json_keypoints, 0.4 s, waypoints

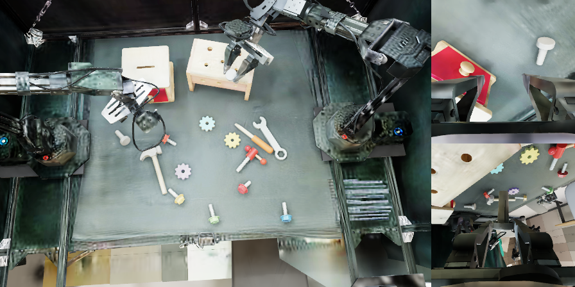R 130 -94 207, -56 55 -62, -77 -61 16, 31. L 81 205 111, 10 6 -99, -66 75 -2, 51. Camera -308 -23 995, 29 -2 -96, -6 -100 0
{"right": {"points": [197.3, -160.0, 281.8, 149.7, -78.7, 203.1, 110.2, -110.1, 211.3]}, "left": {"points": [68.8, 198.6, 230.5, 57.4, 232.2, 110.4, 104.3, 178.8, 112.1]}}

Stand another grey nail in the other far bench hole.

{"right": {"points": [252.6, -219.8, 267.8, 207.8, -114.1, 231.3, 190.0, -122.0, 235.7]}, "left": {"points": [67.1, 198.9, 228.1, 56.2, 234.2, 108.6, 102.6, 181.2, 109.5]}}
